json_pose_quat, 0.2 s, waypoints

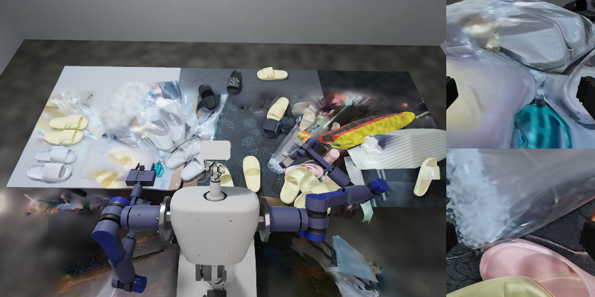R 447 -444 94, 31 -2 -95, 59 -78 21, 82. L 383 437 143, 94 1 -35, 0 -100 -2, 82. Camera -183 -27 1412, 48 0 -88, 1 -100 1
{"right": {"position": [0.447, -0.444, 0.094], "rotation": [0.060, 0.932, 0.328, 0.144], "gripper": 0.082}, "left": {"position": [0.383, 0.437, 0.143], "rotation": [0.010, -0.823, 0.006, -0.568], "gripper": 0.082}}

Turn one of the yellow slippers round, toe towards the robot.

{"right": {"position": [0.439, -0.395, 0.129], "rotation": [0.018, 0.990, 0.090, 0.103]}, "left": {"position": [0.382, 0.439, 0.142], "rotation": [0.011, -0.823, 0.006, -0.568]}}
